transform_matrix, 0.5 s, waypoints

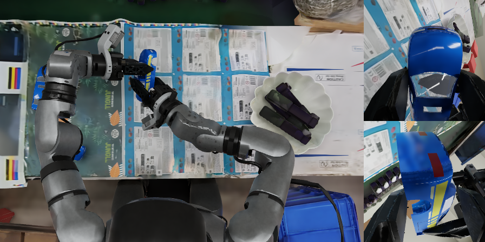R 332 60 131, 68 59 -43, -24 73 64, 52. L 361 56 139, 13 -86 -49, -40 -49 77, 48. Camera 143 3 872, 12 -5 -99, 0 -100 5
right matrix: -0.691 -0.236 0.683 0.332 0.336 0.732 0.593 0.060 -0.640 0.639 -0.426 0.131; gripper: 0.052
left matrix: 0.907 -0.403 0.127 0.361 -0.098 -0.493 -0.864 0.056 0.411 0.771 -0.487 0.139; gripper: 0.048

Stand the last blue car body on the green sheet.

right matrix: -0.691 -0.234 0.684 0.324 0.335 0.735 0.590 0.053 -0.641 0.637 -0.429 0.135
left matrix: 0.905 -0.405 0.128 0.362 -0.098 -0.493 -0.865 0.056 0.414 0.770 -0.486 0.140; gripper: 0.004
